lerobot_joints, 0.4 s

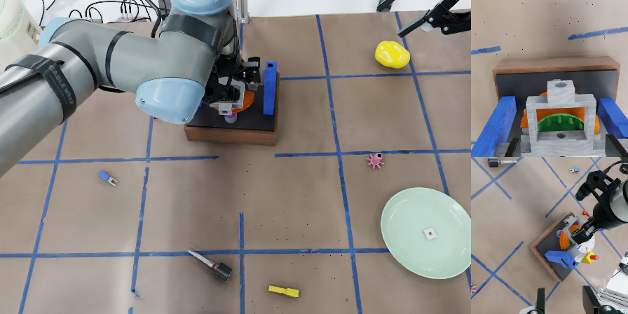R joints 79 -95 80 -82 -62 -149, 515 -215 479, 18 44 -88, 61 65 45, 38. L joints -110 -113 -86 -57 94 167, 618 17 215, 24 -3 -97, 11 99 0, 82. Camera 177 -28 802, 42 4 -91, -1 -100 -5
{"right_j1.pos": 78.5, "right_j2.pos": -94.9, "right_j3.pos": 80.1, "right_j4.pos": -81.5, "right_j5.pos": -61.9, "right_j6.pos": -149.2, "right_grip.pos": 43, "left_j1.pos": -110.2, "left_j2.pos": -113.2, "left_j3.pos": -85.7, "left_j4.pos": -57.2, "left_j5.pos": 94.0, "left_j6.pos": 167.0, "left_grip.pos": 92}

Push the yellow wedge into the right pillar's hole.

{"right_j1.pos": 78.5, "right_j2.pos": -94.9, "right_j3.pos": 80.3, "right_j4.pos": -81.7, "right_j5.pos": -61.9, "right_j6.pos": -149.2, "right_grip.pos": 44, "left_j1.pos": -111.6, "left_j2.pos": -111.1, "left_j3.pos": -84.1, "left_j4.pos": -62.5, "left_j5.pos": 94.5, "left_j6.pos": 169.7, "left_grip.pos": 92}
